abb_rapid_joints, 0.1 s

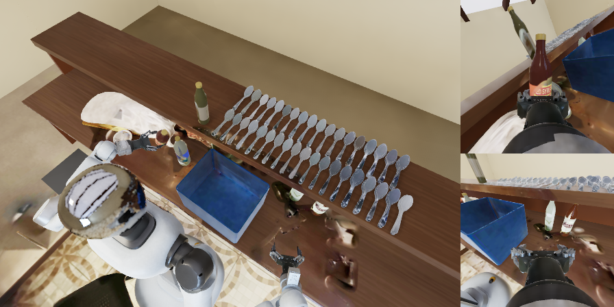R joints -111 65 85 113 16 -25 -64, 295 -463 205, 76 30 -58, 37 -93 1, 102. L joints 108 -51 -67 -113 -16 -2 41, 442 361 266, 84 -45 -30, -54 -70 -47, 71. Camera -18 -346 1373, 44 26 -86, 51 -86 0
T_ROB_R: MoveAbsJ [-110.9,64.6,85.3,113.4,15.9,-25.0,-63.8], vmax, fine, tool0;
T_ROB_R: g_MoveTo 101.8;
T_ROB_L: MoveAbsJ [107.8,-51.0,-67.0,-113.0,-16.0,-2.2,40.9], vmax, fine, tool0;
T_ROB_L: g_MoveTo 70.7;

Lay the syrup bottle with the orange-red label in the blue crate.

T_ROB_R: MoveAbsJ [-111.0,64.5,85.2,113.4,16.1,-24.9,-63.7], vmax, fine, tool0;
T_ROB_L: MoveAbsJ [109.2,-44.9,-72.5,-119.9,-13.7,-0.8,45.0], vmax, fine, tool0;
T_ROB_L: g_MoveTo 29.6;
